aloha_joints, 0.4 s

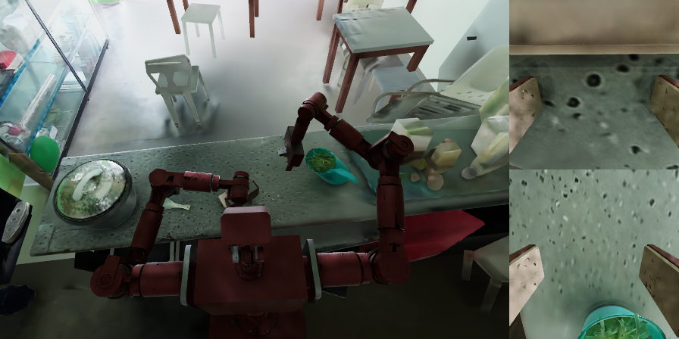R joints 14 80 8 -58 102 100 -41, 464 -169 190, -1 14 -99, 100 2 0, 62. L joints -9 102 7 -84 -95 85 -129, 354 33 20, 8 4 -100, 54 -84 1, 70. Camera -178 -21 1124, 55 -1 -84, -5 -100 -2
[-0.155, 1.785, 0.116, -1.468, -1.662, 1.487, -2.250, 0.94, 0.251, 1.388, 0.148, -1.013, 1.782, 1.753, -0.709, 0.84]

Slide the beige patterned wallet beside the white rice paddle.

[-0.154, 1.765, 0.133, -1.350, -1.693, 1.499, -2.273, 0.95, 0.262, 1.153, 0.140, -1.232, 1.821, 1.691, -0.543, 0.83]
